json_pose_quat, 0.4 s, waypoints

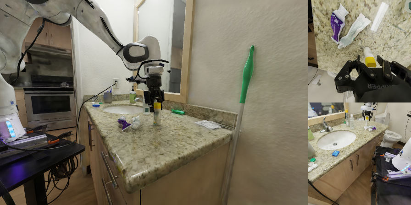R 345 -590 77, -3 -14 -99, 97 -22 0, 67. Camera -183 -800 200, 91 38 -15, 39 -92 3
{"arm": {"position": [0.345, -0.590, 0.077], "rotation": [0.045, 0.780, 0.621, -0.056], "gripper": 0.067}}

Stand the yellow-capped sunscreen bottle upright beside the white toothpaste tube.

{"arm": {"position": [0.344, -0.579, 0.155], "rotation": [0.044, 0.780, 0.621, -0.057]}}
